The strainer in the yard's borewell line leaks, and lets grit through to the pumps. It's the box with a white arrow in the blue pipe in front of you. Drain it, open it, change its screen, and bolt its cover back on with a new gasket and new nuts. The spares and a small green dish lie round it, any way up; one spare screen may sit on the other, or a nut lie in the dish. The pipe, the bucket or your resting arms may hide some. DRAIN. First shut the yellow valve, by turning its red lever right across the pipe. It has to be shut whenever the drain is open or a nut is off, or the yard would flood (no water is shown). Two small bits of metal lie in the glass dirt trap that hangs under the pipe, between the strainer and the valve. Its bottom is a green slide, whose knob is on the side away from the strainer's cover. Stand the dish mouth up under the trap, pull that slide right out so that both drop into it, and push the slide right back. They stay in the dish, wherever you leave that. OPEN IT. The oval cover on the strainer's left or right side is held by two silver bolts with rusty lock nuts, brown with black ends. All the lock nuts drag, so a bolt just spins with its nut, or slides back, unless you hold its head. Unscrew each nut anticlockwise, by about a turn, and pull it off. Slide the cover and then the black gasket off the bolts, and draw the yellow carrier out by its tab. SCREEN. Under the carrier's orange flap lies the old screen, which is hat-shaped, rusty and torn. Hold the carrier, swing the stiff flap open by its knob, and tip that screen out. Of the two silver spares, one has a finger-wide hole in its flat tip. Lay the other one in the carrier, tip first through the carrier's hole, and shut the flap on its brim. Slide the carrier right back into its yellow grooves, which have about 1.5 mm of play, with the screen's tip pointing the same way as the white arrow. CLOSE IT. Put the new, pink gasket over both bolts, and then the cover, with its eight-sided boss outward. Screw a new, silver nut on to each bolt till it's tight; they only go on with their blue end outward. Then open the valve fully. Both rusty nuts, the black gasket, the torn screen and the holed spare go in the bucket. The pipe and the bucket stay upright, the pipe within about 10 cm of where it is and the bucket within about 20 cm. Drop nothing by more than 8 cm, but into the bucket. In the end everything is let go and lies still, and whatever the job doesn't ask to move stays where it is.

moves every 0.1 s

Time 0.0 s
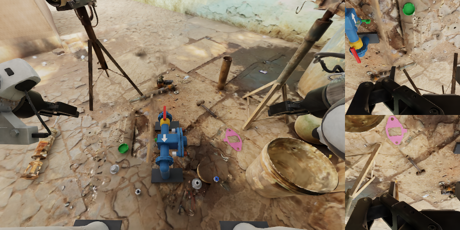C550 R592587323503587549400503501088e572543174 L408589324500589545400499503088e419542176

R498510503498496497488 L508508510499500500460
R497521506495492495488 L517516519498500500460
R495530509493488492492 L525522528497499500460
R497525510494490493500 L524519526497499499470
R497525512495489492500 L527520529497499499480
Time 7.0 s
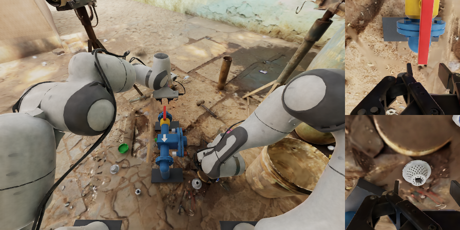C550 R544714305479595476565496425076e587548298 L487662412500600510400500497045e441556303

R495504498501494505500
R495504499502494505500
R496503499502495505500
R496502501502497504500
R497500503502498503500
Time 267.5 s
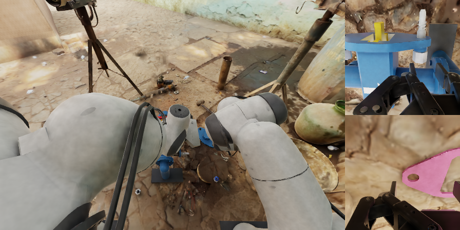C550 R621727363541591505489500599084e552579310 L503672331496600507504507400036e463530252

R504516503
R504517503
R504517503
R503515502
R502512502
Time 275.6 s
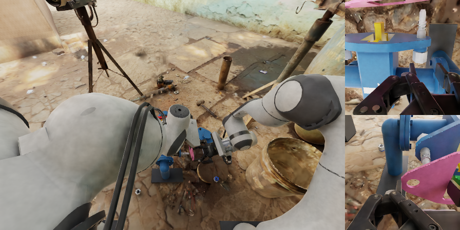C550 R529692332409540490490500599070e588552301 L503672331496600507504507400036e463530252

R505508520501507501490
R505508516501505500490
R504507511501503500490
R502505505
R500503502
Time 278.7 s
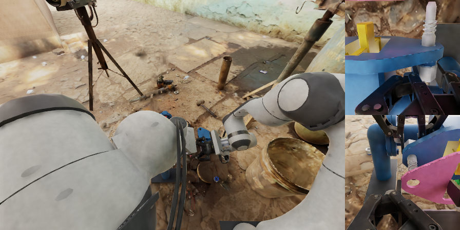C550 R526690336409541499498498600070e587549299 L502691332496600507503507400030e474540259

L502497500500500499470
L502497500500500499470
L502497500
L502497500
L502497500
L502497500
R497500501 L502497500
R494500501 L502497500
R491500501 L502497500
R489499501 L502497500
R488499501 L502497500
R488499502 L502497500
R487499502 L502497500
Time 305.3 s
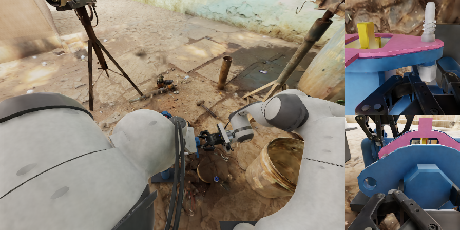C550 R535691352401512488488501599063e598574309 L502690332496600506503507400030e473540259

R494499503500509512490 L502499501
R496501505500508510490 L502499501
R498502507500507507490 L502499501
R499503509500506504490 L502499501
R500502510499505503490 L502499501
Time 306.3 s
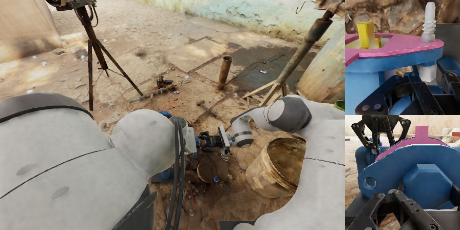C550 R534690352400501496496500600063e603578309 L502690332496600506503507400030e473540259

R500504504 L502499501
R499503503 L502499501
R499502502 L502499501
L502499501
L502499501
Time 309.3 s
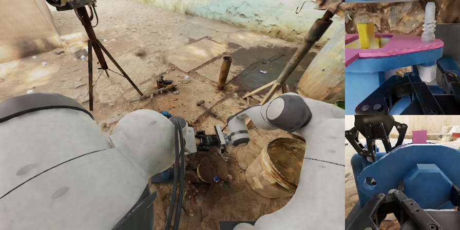C550 R527688352400501497497505600063e600576309 L502690332496600506503507400030e473540259

R489498501 L502499501
R489498500 L502499501
R489498500 L502499501
R489498500 L502499501
R489498500 L502499501
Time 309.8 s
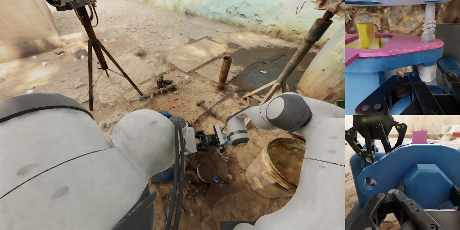C550 R526688352400502497497505600064e600576309 L502690332496600506503507400030e473540259

R489498500 L502499501
R489498500 L502499501
R489499500 L502499501
R489499500 L502499501
R489499500 L502499501
R489499500 L502499501
R489499500 L502499501
R489499500 L502499501
R489499500 L502499501
R489499500 L502499501
R489499500 L502499501
R486499500 L502499501
R483500501 L502499501
R480500501502500501490 L502499501
R480501501 L502499501
R480501501 L502499501
R480501501 L502499501
R480501501 L502499501
R480501501 L502499501
R480501501 L502499501
R480501501 L502499501
R480501501 L502499501
R480501501 L502499501
R480501501 L502499501
R480501501 L502499501
R480501501 L502499501
R480501501 L502499501
R480501501 L502499501
R483501501 L502499501
R486501501 L502499501
R487502501 L502499501
R490502502 L502499501
R493502502 L502499501
R495502502 L502499501
R495502502 L502499501
R495502502 L502499501
R495502502 L502499501
R495502502 L502499501
R495502502 L502499501
R495502502 L502499501
R495502502 L502499501
R495502502 L502499501
R495502502 L502499501
R495502502 L502499501
R495502502 L502499501
R495502502 L502499501
R495502502 L502499501
R495502502 L502499501
R495502503 L502499501
R495502503 L502499501
R495502503 L502499501
R495502503 L502499501
R495502503 L502499501
R495502503 L502499501
R495502503 L502499501
R495502503 L502499501
R495502503 L502499501
R495502503 L502499501
R495502503 L502499501
R495502503 L502499501
R495502503 L502499501
R495502503 L502499501
R498502503 L502499501
R501502503 L502499501
R503502503 L502499501
R503502503 L502499501
R503502503 L502499501
R503502503 L502499501
R503502503 L502499501
R503502503 L502499501
R503502502 L502499501
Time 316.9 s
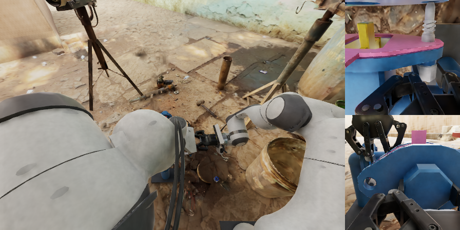C550 R526688353400502497497503600064e599576309 L502690332496600506503507400030e473539259

R503501501 L502499501
R502500500 L502499501
R502499499 L502499501
R502498499 L502499501
R502497499 L502499501
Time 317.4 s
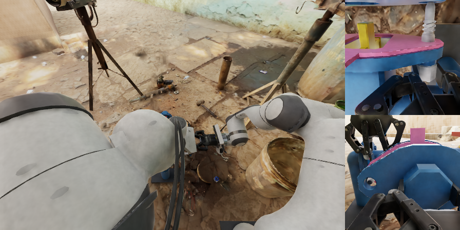C550 R526689354400502497497503600064e600577310 L502690332496600506503507400030e473539259

R502497499 L502499501
R503498499 L502499501
R503499499 L502499501
R503499499 L502499501
R502500499 L502499501
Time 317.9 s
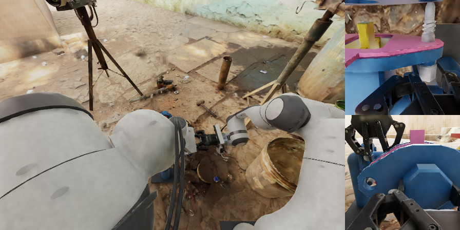C550 R526688354400501497497503600064e600577310 L502690332496600506503507400030e473539259

L502499501
L502499501
L502499501
L502499501
R496500498 L502499501
R492500498 L502499501
R489499497 L502499501
R486499497 L502499501
R486500497 L502499501
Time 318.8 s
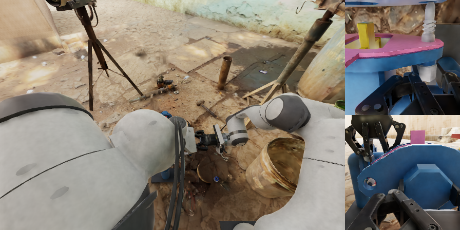C550 R526688354400501497497503600064e600577310 L502690332496600506503507400030e473539259

R485500497 L502499501
R482500497 L502499501
R480500497 L502499501
R480500497 L502499501
R480500497 L502499501
R480500497 L502499501
R480500497 L502499501
R480500497 L502499501
R480500497 L502499501
R480500497 L502499501
R480500497 L502499501
R480500497 L502499501
R480500497 L502499501
R480500497 L502499501
R480500497 L502499501
R480500497 L502499501
R500500500 L502499501
L502499501
L502499501
L502499501
R496500499 L502499501
R493501499 L502499501
R490501498 L502499501
R487502498 L502499501
R486502498 L502499501
R483503497500500500490 L502499501
R480503497 L502499501
R479503497 L502499501
R479503497 L502499501
R479503497 L502499501
R479503497 L502499501
R479503497 L502499501
R479503497 L502499501
R479503497 L502499501
R479503497 L502499501
R479503497 L502499501
R479503497 L502499501
R479503497 L502499501
R479503497 L502499501
R479503497 L502499501
R479503497 L502499501
R500500500 L502499501
L502499501
L502499501
L502499501
R496500499 L502499501
R493501498 L502499501
R490501498 L502499501
R487502497 L502499501
R486502497 L502499501
R483503496 L502499501
R481503496 L502499501
R480503495 L502499501
R480503495 L502499501
R480503495 L502499501
R480503495 L502499501
R480503495 L502499501
R480503495 L502499501
R480503495 L502499501
R480503495 L502499501
R480503495 L502499501
R480503495 L502499501
R480503495 L502499501
R480503495 L502499501
R480503495 L502499501
R480503495 L502499501
R500500500 L502499501
L502499501
L502499501
L502499501
R496500499 L502499501
R493501498 L502499501
R490501497 L502499501
R487502496 L502499501
R486502496 L502499501
R483503495 L502499501
R481503494 L502499501
R480503494 L502499501
R480503494 L502499501
R480503494 L502499501
R480503494 L502499501
R480503494 L502499501
R480503494 L502499501
R480503494 L502499501
R480503494 L502499501
R480503494 L502499501
R480503494 L502499501
R480503494 L502499501
R480503494 L502499501
R480503494 L502499501
R480503494 L502499501
R500500500 L502499501
L502499501
L502499501
L502499501
R496500499 L502499501
R493501498 L502499501
R490501497 L502499501
R487502496 L502499501
R486502495 L502499501
R483503494 L502499501
R481503493 L502499501
R479503493 L502499501
R480503493 L502499501
R480503493 L502499501
R480503493 L502499501
R480503493 L502499501
R480503493 L502499501
R480503493 L502499501
R480503493 L502499501
R480503493 L502499501
R480503493 L502499501
R480503493 L502499501
R480503493 L502499501
R480503493 L502499501
R480503493 L502499501
R500500500 L502499501
L502499501
L502499501
L502499501
R496500499 L502499501
R493501498 L502499501
R490502497 L502499501
R487502496 L502499501
R486502495 L502499501
R483503494 L502499501
R481503493 L502499501
R479503493 L502499501
R480503493 L502499501
R480503493 L502499501
R480503493 L502499501
R480503493 L502499501
R480503493 L502499501
R480503493 L502499501
R480503493 L502499501
R480503493 L502499501
R480503493 L502499501
R480503493 L502499501
R480503493 L502499501
R480503493 L502499501
R480503493 L502499501
R500500500 L502499501
L502499501
L502499501
L502499501
R496500499 L502499501
R492501498 L502499501
R490502497 L502499501
R487502496 L502499501
R486502496 L502499501
R483503495 L502499501
R481503494 L502499501
R479503493499500500490 L502499501
R479503493 L502499501
R479503493 L502499501
R479503493 L502499501
R479503493 L502499501
R479503493 L502499501
R479503493 L502499501
R479503493 L502499501
R479503493 L502499501
R479503493 L502499501
R479503493 L502499501
R479503493
R479503493 L502499501
R479503493 L502499501
R500500500
hold
L502499501
L502499501
R496501499 L502499501
R493501498
R490502497
R487503496 L502499501
R486503496
R484504495
R481504494 L502499501
R480504493 L502499501
R480504493
R480504493
R480504493
R480504493
R480504493
R480504493
R480504493
R480504493
R480504493
R480504493
R480504493
R480504493
R480504493
R500500500
hold
hold
hold
R496501499
R493502498
R490503497
R487504496
R486504495
R483505495
R481505494
R479506493
R479506493
R480506493
R480506493
R479506493
R479506493
R480506493
R480506493
R479506493
R480506493
R480506493
R480506493
R480506493
R480506493
R500500500
hold
hold
hold
R496501499
R493503497
R490503497
R488504496
R486505495
R484506494
R481507493
R479507493
R479507493
R480507493
R479507493
R480507493
R480507493
R480507493
R480507493
R480507493
R480507493
R479507493
R480507493
R480507493
R480507493
R500500500
hold
hold
hold
R496501499
R493503498
R490504497
R488505496
R486505495
R484506494
R481507493
R479507493
R479507493
R480507493
R480507493
R480507493
R480507493
R480507493
R480507493
R480507493
R480507493
R480507493
R480507493
R480507493
R480507493
R500500500
hold
hold
hold
R496501499
R493503498
R490504497
R488505496
R486505495
R484506494
R481507493
R479508493
R480508493
R480508493
R480508493
R480508493
R480508493
R480508493
R480508493
R480508493
R480508493
R480508493
R480508493
R480508493
R480508493
R500500500
hold
hold
hold
R496501499
R493503498
R490504497
R488505496
R486505495
R484506494
R481507493
R479508493
R479508493
R479508493
R479508493
R479508493
R479508493
R479508493
R479508493
R479508493
R479508493
R479508493
R479508493
R479508493
R479508493
R500500500
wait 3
R496501499
R493503498
R490504497
R488505496
R486505495
R484506494
R481507493
R479508493
R479508493
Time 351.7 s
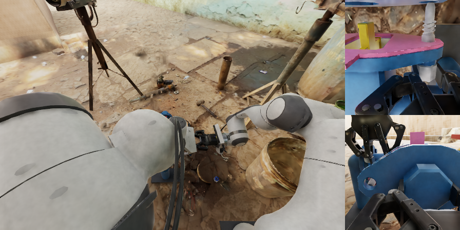C550 R526687354400500497497504600064e601577309 L502690332497600507503507400029e473539259

R479508493
R479508493
R480508493
R479508493
R479508493
R479508493
R479508493
R479508493
R479508493
R479508493
R479508493
R479508493
R500500500
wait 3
R503500500
R506500500
R507500500
R506500501
R504500501
R502501499501500500490
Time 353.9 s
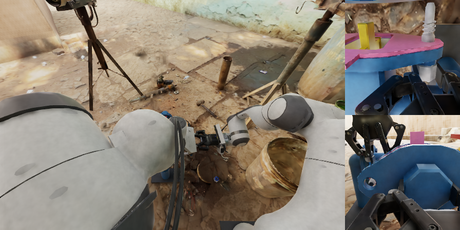C550 R527688353400500497497504600064e601577309 L502690332497600507503507400029e473539259

R501503498503501500490
R499504497504501500490
R498505496505501500490
R498504497504501500490
R499504499503501500490
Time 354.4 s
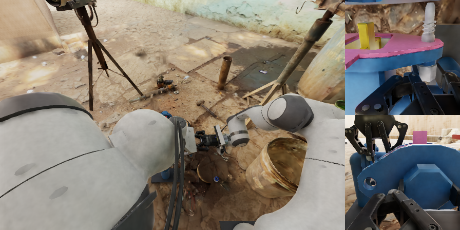C550 R527688353400500497497502600064e601577309 L502690332497600507503507400029e473539259

R499504500
R500504500
R500504500
R500503500
R500502501
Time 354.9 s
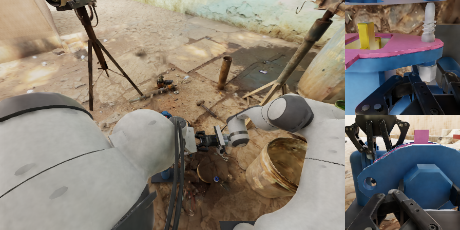C550 R527688352400501497497500600064e601577309 L502690332497600507503507400029e473539259

R500502501
R500501502
R500501502
R500500503
R501500503
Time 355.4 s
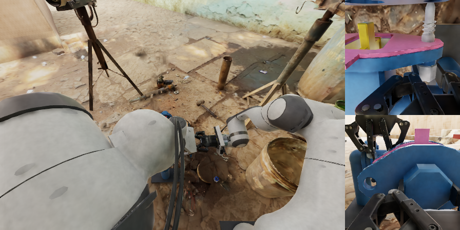C550 R527689352400500497497500600064e601577309 L502690332497600507503507400029e473539259

R501500502
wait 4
R497500500
R494500500
R491500500
R488500499
R487500499
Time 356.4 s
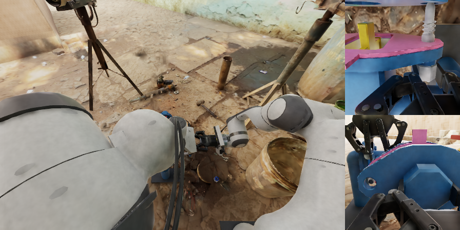C550 R526688353400500499499500600064e601578309 L502690332497600507503507400029e473539259

R486501498
R485501498
R487501497
R490500497
R493500497
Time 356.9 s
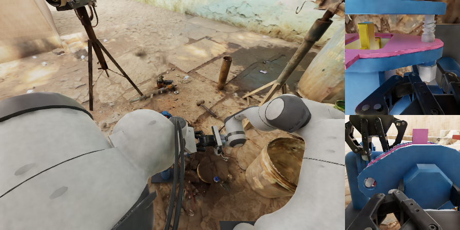C550 R523689353400500498498500600064e600578310 L502690332497600507503507400029e473539259

R495500497
R495500498
R495500498
R495500498
R496500498
R498499499
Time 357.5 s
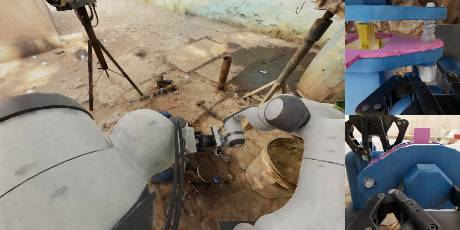C550 R522689353400500498498500600064e599578310 L502690332497600507503507400029e473539259

hold
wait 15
R498500500
R495500499501500501490
R492501499
R491501500
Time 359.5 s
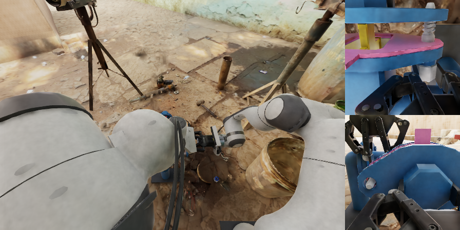C550 R521689352400500498498500600064e599577310 L502690332497600507503507400029e473539259

R491501500
R492501500
R493502500
R494502501
R494502501
R494502500
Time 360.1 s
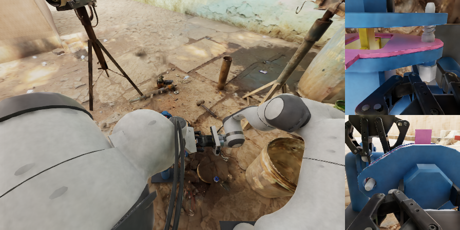C550 R520688352400500498498499600064e599577310 L502690332497600507503507400029e473539259

R495502500
R496501500
R498501500
hold
R502501501
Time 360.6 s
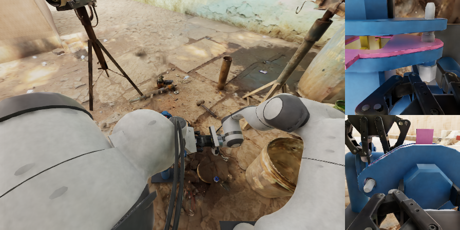C550 R519689352400500498498499600064e598577310 L502690332497600507503507400029e473539259

R502501501
R502501501
R502501501
R502501501
R502500501
R502500501
R502500501
R499500501
R496499501501500498490
R493499501501501497490
R491499501501501496490
R492499500500501496490
R493499500500500496490
R495499500500500496490
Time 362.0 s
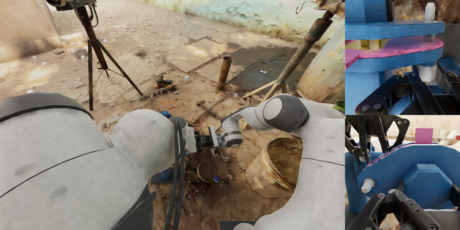C550 R518689352400500498498499600064e598578310 L502690332497600507503507400029e473539259

R495499500500500496490
R495499500500500496490
R495499500500500496490
R495499500500500497490
R495499500
R495500500
R495500500
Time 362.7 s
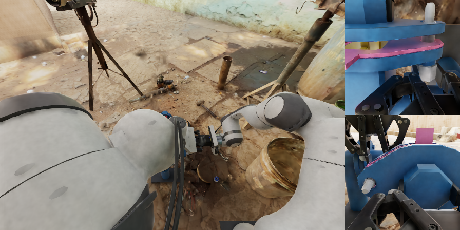C550 R518689352400503498498498600064e597575310 L502690332497600507503507400029e473539259

R495500500
R495500500
R495500500
R495500500
R494500499
R494500499499500503490
R494500499499500503490
R494500499499500503490
R494500499499500503490
R494500499499500503490
R494500499499500503490
R494500499499500503490
R495500499499499503490
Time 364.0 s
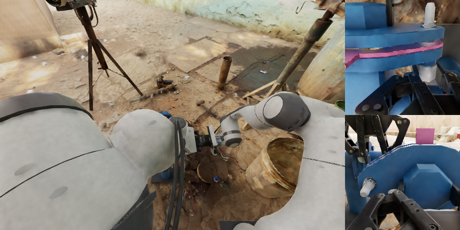C550 R516688352400503498498499600064e597575310 L502690332497600507503507400029e473539259

hold
R505501501
R506500501
R506500500
R506499500
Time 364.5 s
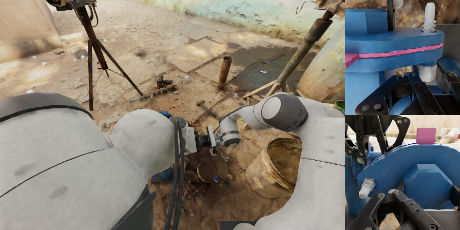C550 R515689352400501498498499600064e596577310 L502690332497600507503507400029e473539259

R506499500
R505499500
R504499500
R503499500
R501500500
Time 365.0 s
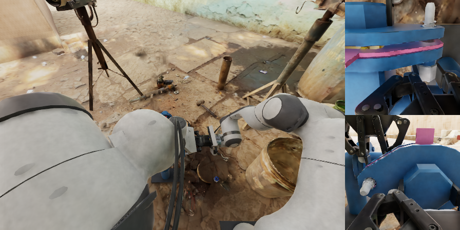C550 R516689352400501498498499600064e597577310 L502690332497600507503507400029e473539259

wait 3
R497500499
R494500499
R491499499
R489499498
R489499498
R490499499
R491500499
R492500500
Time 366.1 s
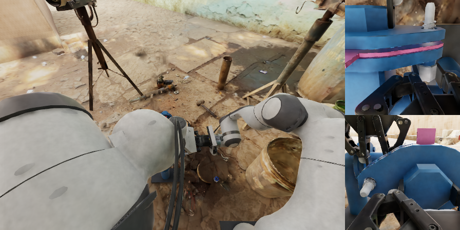C550 R516689352400501497497499600064e597577311 L502690332497600507503507400029e473539259

R492500500
R492500500
R493500500
R494500500
R495500500
R495500500
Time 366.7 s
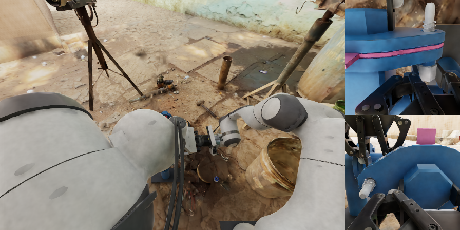C550 R515688352400500497497499600064e597577311 L502690332497600507503507400029e473539259

R496500500
R496500500
R496500500
R496500500
R496500500
R497500500
R497500500
R497500500
R497500500
R497500500
R498500500
R499500500
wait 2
R499500500500500500514
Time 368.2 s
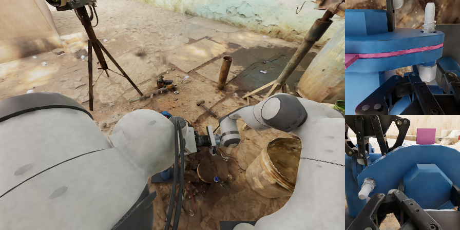C550 R515688352400500497497499600064e597577311 L502690332497600507503507400029e473539259

R499500500500500500513
R499500500500500500513
R501501499500500500506
R503502498
R503502498
R503502498
R503502499
R503502499
R503502499
R503502499
R510502499
R518502499
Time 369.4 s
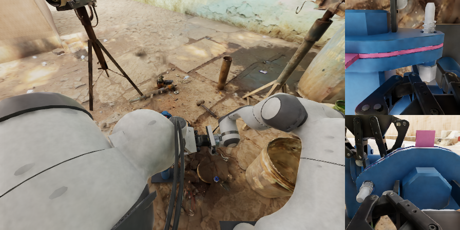C550 R514688353400500498498499600076e597577311 L502690332497600507503507400029e473539259

R526502499
R533501499
R543497497500498499500
R552493495501497498500
R550490495501497498500
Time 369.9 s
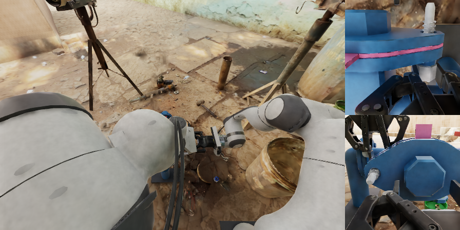C550 R524690352400502499499499600076e599576309 L502690332497600507503507400029e473539259

R535479486502493492500
R519470474503489485500
R505462463504485479500
R499458457505483474500
R500459453505484471500
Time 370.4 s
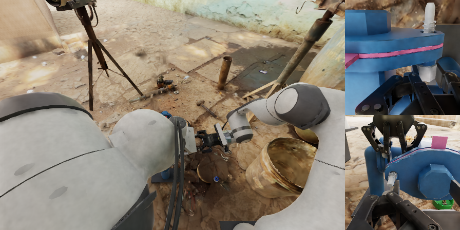C550 R527683345403519487486496599076e596561304 L502690332497600507503507400029e473539259

R504461450506485470500
R512468446507488470500
R519474444508490470500
R520481457506494478500
R525488458506496480474
